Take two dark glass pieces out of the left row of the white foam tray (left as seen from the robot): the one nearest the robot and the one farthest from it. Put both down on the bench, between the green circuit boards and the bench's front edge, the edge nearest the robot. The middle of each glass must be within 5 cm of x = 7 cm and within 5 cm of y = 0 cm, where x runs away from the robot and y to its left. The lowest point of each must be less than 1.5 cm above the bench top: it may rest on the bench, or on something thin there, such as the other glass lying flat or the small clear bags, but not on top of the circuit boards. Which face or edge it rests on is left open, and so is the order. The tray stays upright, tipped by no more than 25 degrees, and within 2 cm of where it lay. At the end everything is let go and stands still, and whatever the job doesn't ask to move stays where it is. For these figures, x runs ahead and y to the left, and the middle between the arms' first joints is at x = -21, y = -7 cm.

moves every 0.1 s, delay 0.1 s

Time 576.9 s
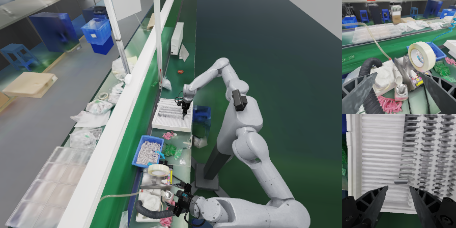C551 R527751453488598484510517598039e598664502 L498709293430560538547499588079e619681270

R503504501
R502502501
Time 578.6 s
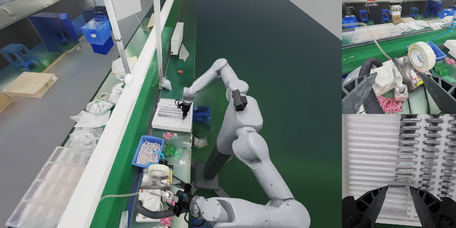C551 R528759453489598483510518598039e596666502 L498709293430560538547499588079e619681270

R499504498
R498503499
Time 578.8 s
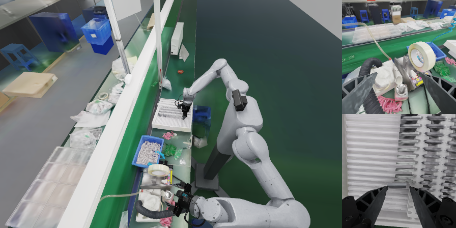C551 R528760452489598483510518598039e596666502 L498709293430560538547499588079e619681270

R499501499
hold
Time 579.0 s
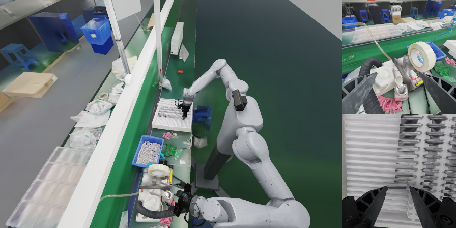C551 R527760452489598483510518598039e595666502 L498709293430560538547499588079e619681270

hold
hold
R499500499500500500476
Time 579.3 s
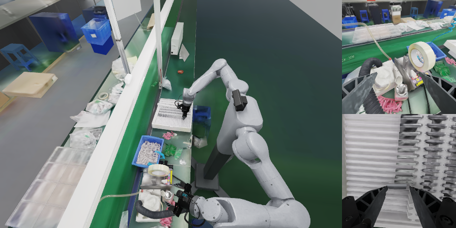C551 R527760452489598483510518598039e595666502 L498709293430560538547499588079e619681270

R499500499500500500476
R499500500500500500485
